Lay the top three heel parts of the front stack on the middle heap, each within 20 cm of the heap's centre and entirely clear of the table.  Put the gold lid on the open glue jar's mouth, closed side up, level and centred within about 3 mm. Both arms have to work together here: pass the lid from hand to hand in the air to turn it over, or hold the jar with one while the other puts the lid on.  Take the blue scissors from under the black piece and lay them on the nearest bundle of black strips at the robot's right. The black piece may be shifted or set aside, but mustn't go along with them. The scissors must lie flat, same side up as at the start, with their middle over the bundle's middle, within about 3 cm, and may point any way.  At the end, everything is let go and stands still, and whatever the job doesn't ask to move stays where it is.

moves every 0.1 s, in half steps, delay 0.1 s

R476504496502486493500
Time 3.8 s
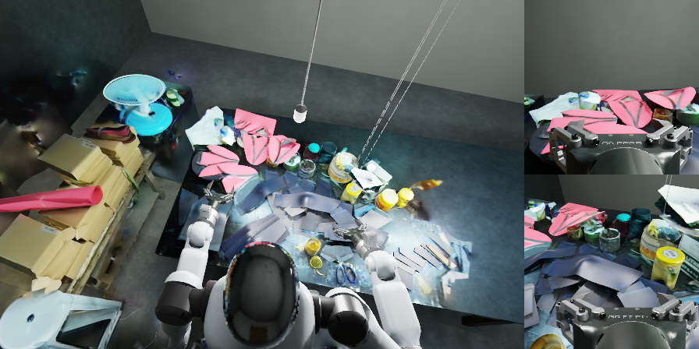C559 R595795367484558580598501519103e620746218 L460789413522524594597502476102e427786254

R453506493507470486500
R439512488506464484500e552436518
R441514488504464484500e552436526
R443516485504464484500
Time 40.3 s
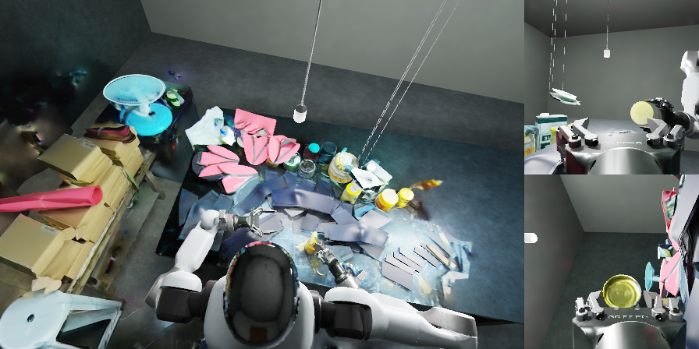C559 R558784344443478579490598520066e641728251 L525784360598484494493497400090e413783284

R490478519508504531490e474564486 L555494472502520493500e512494557
R494484516506502523490e478548485 L542498479501516498500
R497486511504502517490 L535498485501512498500
R498490509501502514490 L532494488501510498500
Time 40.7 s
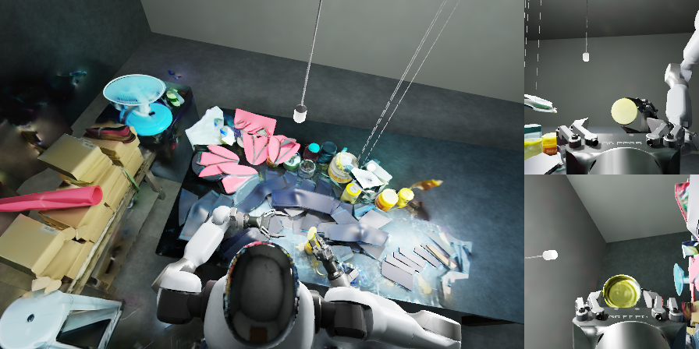C559 R556780347450464579471593524066e637739250 L535782355596480480480499402090e417783293

R498490507501502514490 L528496489501508498500e500492533
R498492507503502512490 L521496493501506498500e492488533
R498494507502502508490 L516502496
R499494506501500506490e488518484 L516500496500504500500
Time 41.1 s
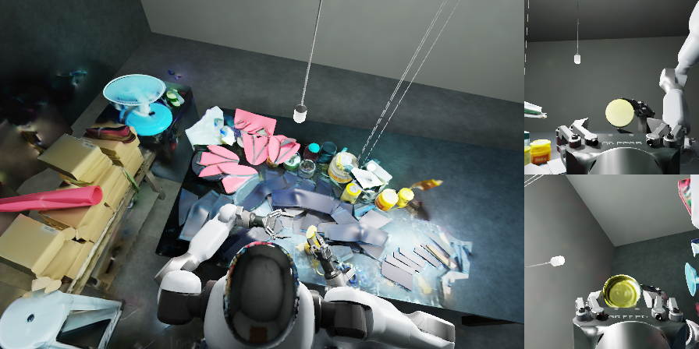C559 R556778348454459579463590525066e635744249 L540781353594479475475501403090e419782299

R499492504502500508490e487518481 L516498496
R501496504501502506490 L516498496500504500500e494490526
R499496504501502506490 L513500495500504500500e491486529
R501496504 L508502498
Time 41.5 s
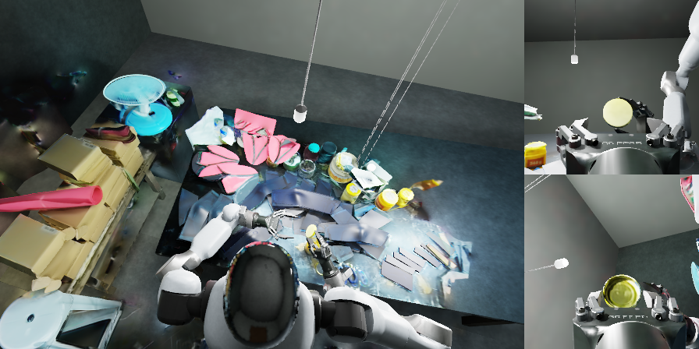C559 R555777349456456579460588526066e633746247 L544780352594478473472501404090e419782301

hold
Re494506493
Re494506493
hold
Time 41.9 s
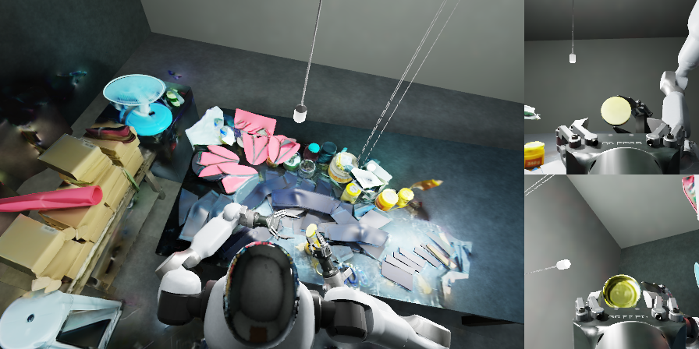C559 R556776349457455579459587527066e633747247 L544780351593478472471501404090e419781303

hold
hold
L521494495
L538490488
L535488485
